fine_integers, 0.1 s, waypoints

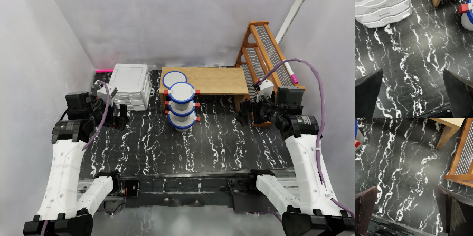R 251 -267 242, 71 29 -64, 36 -93 -3, 89. L 246 269 242, 72 -29 -64, -35 -94 2, 90. Camera -122 11 846, 51 2 -86, 0 -100 -2
25147,-26695,24152,-26474,-4808,-12362,8907,24573,26944,24249,26546,-4681,12410,8979

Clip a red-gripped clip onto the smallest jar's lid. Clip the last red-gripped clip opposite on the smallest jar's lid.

25674,-28393,23618,-27149,-3726,-12715,9015,25243,28517,23853,27217,-3467,12750,8919
